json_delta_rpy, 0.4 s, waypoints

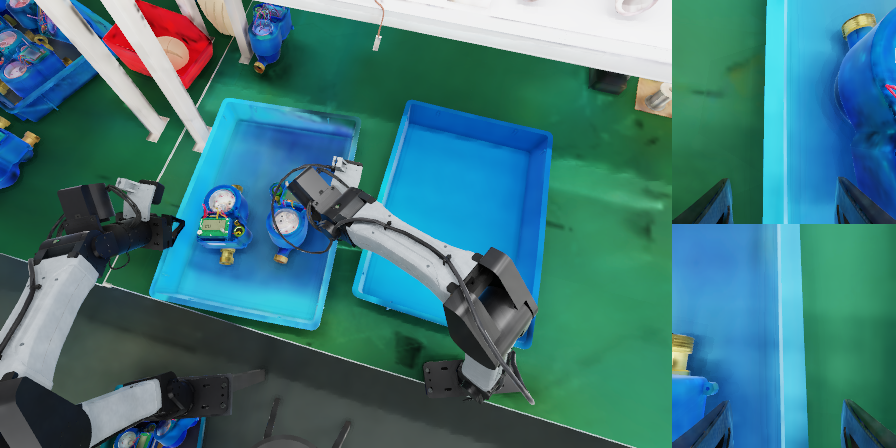R 386 -58 99, 55 -9 -83, -26 -96 -7, 55. L 358 322 115, 52 -20 -83, -24 -97 9, 52. Camera 70 -38 802, 35 -1 -94, -7 -100 -2

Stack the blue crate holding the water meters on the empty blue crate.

{"right": {"position": {"x": -3.2, "y": 0.8, "z": -30.6}, "rotation": {"roll": 0.9, "pitch": -0.1, "yaw": 0.1}, "grip": 0.57}, "left": {"position": {"x": 1.5, "y": -0.9, "z": -42.6}, "rotation": {"roll": -1.1, "pitch": -0.3, "yaw": -1.6}}}
